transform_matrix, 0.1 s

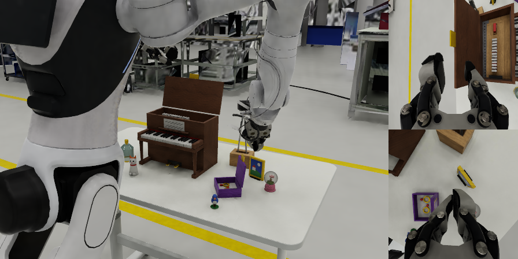R 415 -298 139, 43 34 -84, 60 -80 -1, 0. L 497 79 385, 37 -70 -61, -86 -1 -51, 33. Camera -658 -730 565, 81 50 -31, 52 -85 0
right matrix: 0.669 0.605 0.432 0.415 0.503 -0.796 0.336 -0.298 0.547 -0.008 -0.837 0.139; gripper: 0.000
left matrix: -0.348 -0.862 0.370 0.497 -0.712 -0.014 -0.702 0.079 0.610 -0.508 -0.609 0.385; gripper: 0.033

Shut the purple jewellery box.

right matrix: 0.628 0.658 0.415 0.393 0.547 -0.753 0.365 -0.319 0.553 -0.003 -0.833 0.137
left matrix: -0.347 -0.862 0.369 0.497 -0.712 -0.013 -0.702 0.079 0.610 -0.507 -0.610 0.385; gripper: 0.034
